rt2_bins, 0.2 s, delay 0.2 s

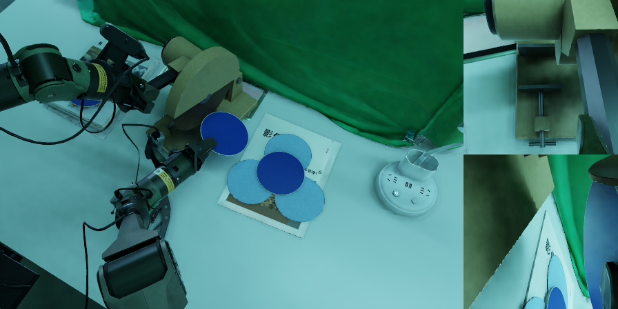R 448 -14 94, 96 -20 -21, 15 -28 95, 3. L 412 94 263, 63 -13 -77, -19 -98 0, 24. Camera 106 -265 829, 41 23 -88, 50 -87 1

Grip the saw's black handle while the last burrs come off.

0 128 128 128 128 129 129 255 128 128 128 128 128 128 255
